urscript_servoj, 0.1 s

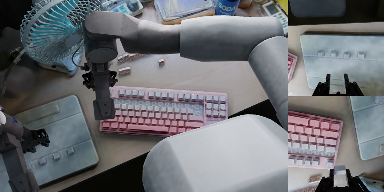R joints 79 7 -93 -68 -12 -14 77, 446 50 82, 5 8 -100, 27 96 9, 25. L joints -98 68 113 -110 21 -47 -57, 342 248 102, -1 -15 -99, 0 99 -15, 28. Camera 33 87 986, 35 -14 -93, -37 -93 0
servoj([1.3711, 0.1182, -1.6280, -1.1822, -0.2073, -0.2464, 1.3406]) # right
rq_move(164) # right
servoj([-1.7118, 1.1802, 1.9808, -1.9135, 0.3654, -0.8179, -0.9879]) # left
rq_move(153) # left

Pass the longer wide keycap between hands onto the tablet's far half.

servoj([1.3402, 0.1415, -1.5608, -1.1638, -0.0811, -0.0783, 1.3539]) # right
rq_move(204) # right
servoj([-1.7230, 1.1278, 1.9601, -1.8937, 0.3117, -0.7966, -0.9791]) # left
rq_move(152) # left
